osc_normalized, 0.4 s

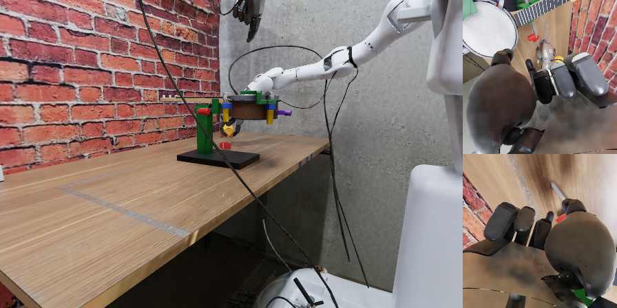R 688 -217 63, 17 -31 -93, -88 -47 0, 26, tips -64 -145 228, -60 -178 227, -30 -140 134, -6 -137 139, 10 -146 127. L 471 9 429, 25 18 -95, 56 -83 -1, 29, tips -59 152 218, -58 191 219, -28 153 120, -7 157 116, 12 161 110. Camera 28 820 242, 52 -83 -22, -85 -53 0

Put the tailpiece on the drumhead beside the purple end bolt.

[0.024, -0.022, -0.107, 0.000, 0.000, 0.000, 0.41, 0.000, 0.000, 0.000, 0.000, 0.000, 0.000, 0.000, 0.000, 0.000, 0.000, 0.000, 0.000, 0.000, 0.000, 0.000, -0.003, -0.001, 0.001, 0.000, 0.000, 0.000, 0.42, 0.000, 0.000, 0.000, 0.000, 0.000, 0.000, 0.000, 0.000, 0.000, 0.000, 0.000, 0.000, 0.000, 0.000, 0.000]
